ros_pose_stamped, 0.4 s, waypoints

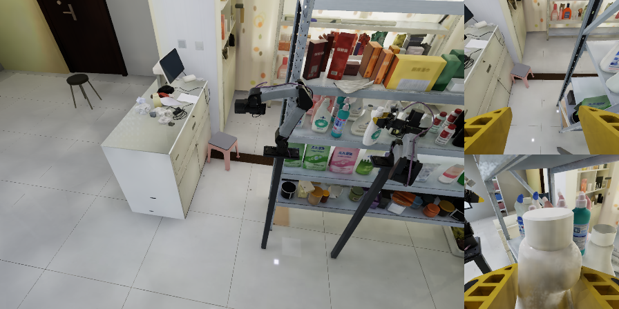R 150 -193 208, 56 83 -6, 82 -56 -9, 46. L 137 490 219, 86 0 -51, 0 -100 0, 69. Camera -1119 448 1031, 72 10 -69, 14 -99 0
right_pose: {position: {x: 0.1495, y: -0.1933, z: 0.2079}, orientation: {x: -0.658, y: -0.313, z: -0.588, w: 0.351}}
right_gripper: {position: 0.0463}
left_pose: {position: {x: 0.1374, y: 0.4901, z: 0.2194}, orientation: {x: 0.868, y: -0.001, z: 0.497, w: 0.001}}
left_gripper: {position: 0.0689}

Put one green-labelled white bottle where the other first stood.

right_pose: {position: {x: 0.2635, y: -0.2964, z: 0.1868}, orientation: {x: -0.696, y: -0.156, z: -0.662, w: 0.233}}
right_gripper: {position: 0.0298}
left_pose: {position: {x: 0.1374, y: 0.4901, z: 0.2195}, orientation: {x: 0.868, y: -0.001, z: 0.497, w: 0.001}}
left_gripper: {position: 0.0697}
